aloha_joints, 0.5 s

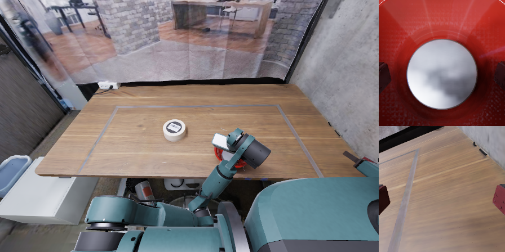R joints 74 -97 73 142 -21 -47 -155, 325 -410 88, 94 2 -35, -9 -95 -31, 86. L joints -107 -123 156 -117 31 122 -17, 374 70 60, 42 -22 -88, -46 -89 1, 86. Camera 0 247 624, 68 2 -73, 1 -100 -2
[-1.865, -2.150, 2.718, -2.042, 0.543, 2.134, -0.305, 1.00, 1.297, -1.688, 1.271, 2.472, -0.361, -0.816, -2.713, 1.00]

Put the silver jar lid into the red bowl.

[-1.906, -2.196, 2.723, -2.063, 0.550, 2.213, -0.294, 1.00, 1.300, -1.683, 1.275, 2.475, -0.357, -0.819, -2.711, 1.00]
